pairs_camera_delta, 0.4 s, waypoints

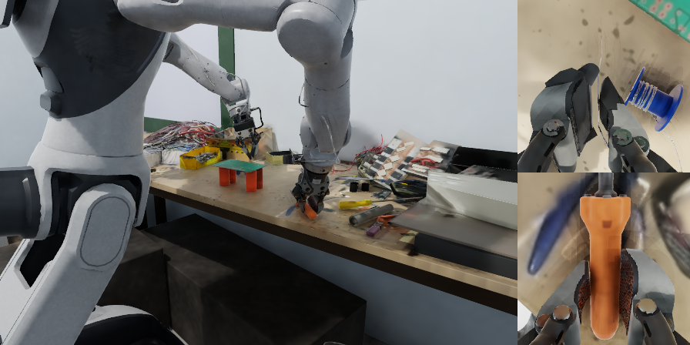R 129 97 981, -10 78 62, 97 -7 23, 21. L -25 -56 1286, 26 96 -13, -96 27 10, 0. Camera 381, 0 -96 -28

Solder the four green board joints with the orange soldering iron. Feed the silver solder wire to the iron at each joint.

R: position x=+1 y=+0 z=+0 rotation rx=+0.0 ry=+0.4 rz=+0.1 grip=+34 | L: rotation rx=-0.1 ry=+0.0 rz=+0.0 grip=+41
